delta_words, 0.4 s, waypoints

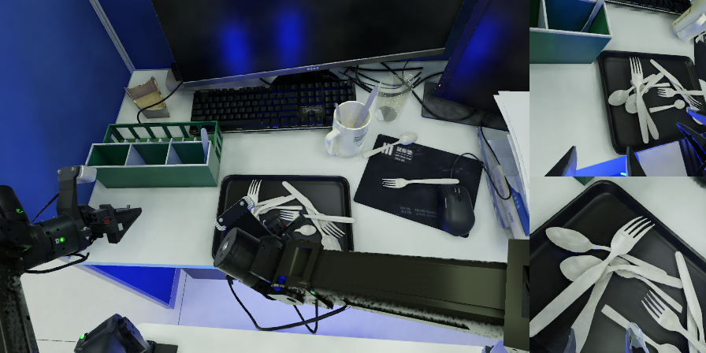R -65 625 233, -21 72 66, 80 -26 54, 29. L -280 517 235, 51 63 59, 85 -47 -24, 30. Camera 723, -8 87 49, 100 9 0

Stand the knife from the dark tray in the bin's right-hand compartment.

R left 4 down 36 near 15 tipnear 6 cw 23 tipleft 14 close 1 L right 0 tipaway 0 close 1
